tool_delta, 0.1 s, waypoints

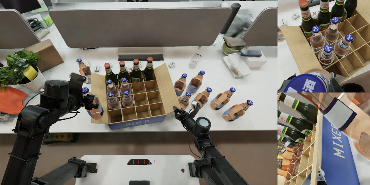R 198 742 313, -49 24 84, 56 82 9, 4. L -212 536 283, 25 71 66, 94 -1 -34, 40. Camera 896, 0 87 48, 100 0 0

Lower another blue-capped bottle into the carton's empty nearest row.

R500500500499500501496 L521545509489511511460
